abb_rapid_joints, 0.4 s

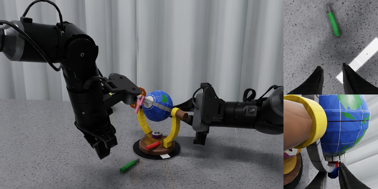R joints 8 116 -73 -75 -58 -6, 470 -67 81, 47 85 -21, 54 -9 84, 13. L joints -47 91 -74 13 61 -1, 280 76 79, 35 -6 -93, -73 -65 -24, 24. Camera -311 -83 391, 94 12 -32, 13 -99 0
T_ROB_R: MoveAbsJ [8.3,116.1,-72.6,-74.9,-58.0,-6.1], vmax, fine, tool0;
T_ROB_R: g_MoveTo 13.0;
T_ROB_L: MoveAbsJ [-46.5,90.7,-74.3,13.3,60.8,-0.6], vmax, fine, tool0;
T_ROB_L: g_MoveTo 23.9;

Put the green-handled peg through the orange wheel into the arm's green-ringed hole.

T_ROB_R: g_MoveTo 9.1;
T_ROB_L: MoveAbsJ [-42.7,95.9,-77.5,5.7,56.0,-11.4], vmax, fine, tool0;
T_ROB_L: g_MoveTo 25.2;
